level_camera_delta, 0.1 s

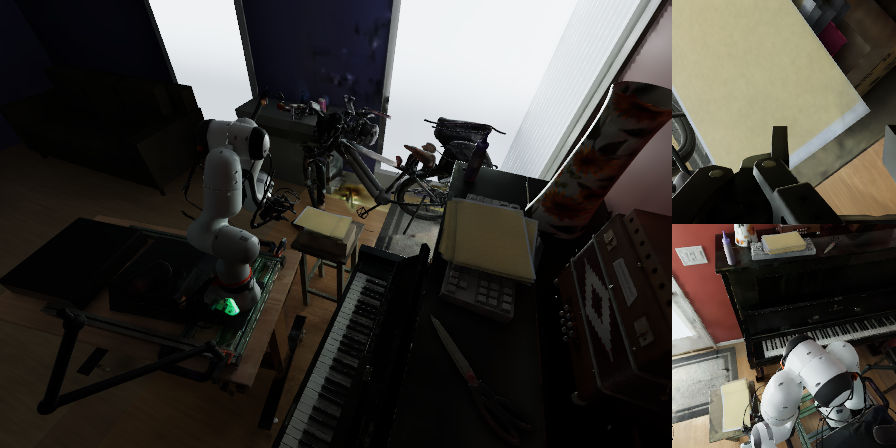R -235 1045 1127, 63 76 14, -71 64 -30, 53. Camera 1102, 0 70 71, 100 0 0

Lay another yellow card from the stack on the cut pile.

R494532514513507492501
